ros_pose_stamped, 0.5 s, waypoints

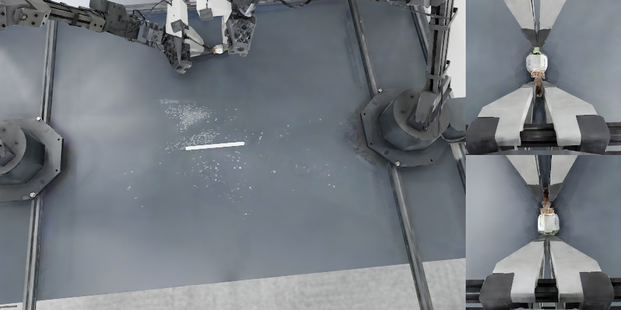R 273 -54 39, -1 39 -92, 100 0 -1, 0. L 273 8 17, 1 -83 -56, -100 -1 -1, 5. Camera -277 -25 828, 29 -2 -96, -9 -100 -1
right_pose: {position: {x: 0.2735, y: -0.0544, z: 0.0392}, orientation: {x: -0.694, y: -0.692, z: -0.137, w: 0.142}}
right_gripper: {position: 0.0000}
left_pose: {position: {x: 0.2730, y: 0.0076, z: 0.0173}, orientation: {x: 0.624, y: -0.625, z: 0.337, w: 0.327}}
left_gripper: {position: 0.0055}

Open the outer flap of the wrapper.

right_pose: {position: {x: 0.2764, y: -0.0392, z: 0.0367}, orientation: {x: -0.694, y: -0.692, z: -0.136, w: 0.143}}
left_pose: {position: {x: 0.2730, y: 0.0078, z: 0.0171}, orientation: {x: 0.624, y: -0.625, z: 0.337, w: 0.327}}
left_gripper: {position: 0.0000}
